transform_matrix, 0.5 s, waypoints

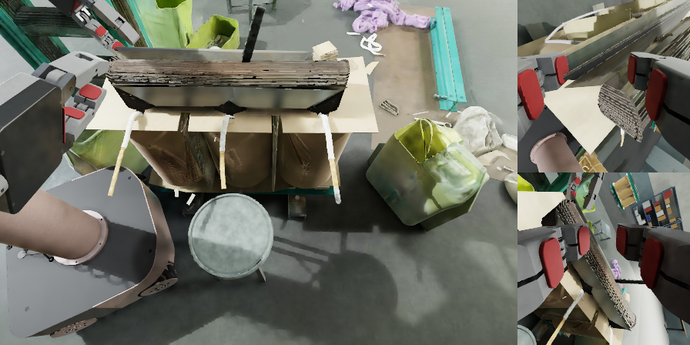R 385 -17 827, 41 84 -35, 57 6 82, 40. L 428 330 630, 44 -49 -75, 49 -56 66, 82. Camera 502 -482 1174, 16 42 -89, 90 -42 -3
right matrix: -0.711 0.573 0.408 0.385 0.535 0.064 0.842 -0.017 0.457 0.817 -0.352 0.827; gripper: 0.040
left matrix: 0.748 0.495 0.442 0.428 0.664 -0.562 -0.494 0.330 0.004 0.663 -0.749 0.630; gripper: 0.082

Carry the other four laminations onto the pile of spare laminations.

right matrix: -0.704 0.582 0.407 0.384 0.542 0.070 0.838 -0.017 0.459 0.810 -0.364 0.824
left matrix: 0.731 0.523 0.437 0.421 0.682 -0.571 -0.457 0.342 0.011 0.632 -0.775 0.628; gripper: 0.081
